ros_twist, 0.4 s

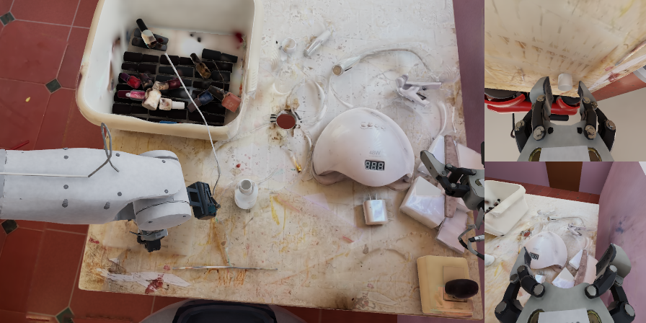R 450 -335 197, 92 27 -29, 28 -96 -1, 126. L 294 190 22, -10 26 -96, -93 -36 0, 49. Camera 169 -5 853, 32 3 -95, 8 -100 0

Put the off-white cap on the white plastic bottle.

right_twist: {linear: {x: 0.000, y: 0.000, z: 0.000}, angular: {x: 0.00, y: 0.00, z: 0.00}}
right_gripper: {position: 0.126}
left_twist: {linear: {x: -0.001, y: 0.003, z: 0.000}, angular: {x: -0.32, y: -0.14, z: 0.01}}
left_gripper: {position: 0.050}
